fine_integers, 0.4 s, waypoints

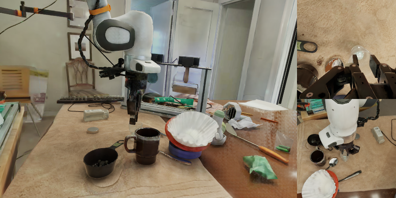R 457 -76 73, -1 1 -100, 58 82 0, 26. Camera 209 -652 295, 45 86 -22, 89 -45 7
45743,-7650,7298,-9492,-29865,-67,2626

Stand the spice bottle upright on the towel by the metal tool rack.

45521,-6979,9798,-8497,-29576,2,6548
